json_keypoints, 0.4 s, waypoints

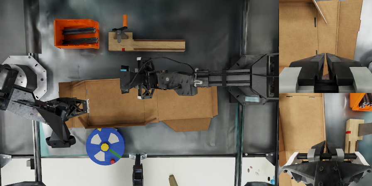R 11 9 46, 7 43 -90, 100 1 9, 2. L -90 241 106, 1 -1 -100, -5 100 -1, 0. Camera -22 5 864, -3 -1 -100, 0 -100 1
{"right": {"points": [1.7, -42.7, 154.1, -0.6, 9.3, 45.4, 21.8, 9.6, 47.4]}, "left": {"points": [-91.2, 242.2, 225.5, -90.9, 250.5, 105.4, -89.8, 230.5, 105.7]}}

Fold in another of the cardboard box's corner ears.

{"right": {"points": [0.7, -43.9, 148.9, -0.3, 6.3, 39.5, 19.6, 6.9, 41.4]}, "left": {"points": [-82.0, 243.6, 223.7, -81.7, 253.0, 103.6, -80.5, 233.0, 103.7]}}
